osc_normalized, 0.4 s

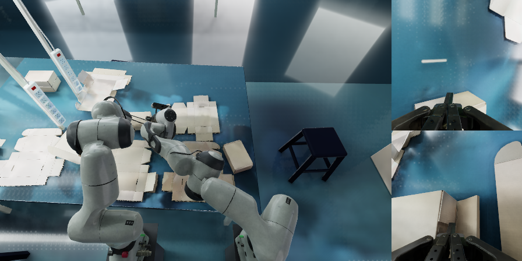R 710 281 35, 47 44 -77, 13 -89 -43, 0. L 696 480 44, 50 3 -87, 87 7 50, 0. Camera -138 -7 1170, 56 0 -83, 1 -100 1

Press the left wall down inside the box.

[-0.006, -0.023, 0.034, 0.000, 0.000, 0.000, 1.00, 0.000, 0.000, 0.000, 0.000, 0.000, 0.000, 0.99]
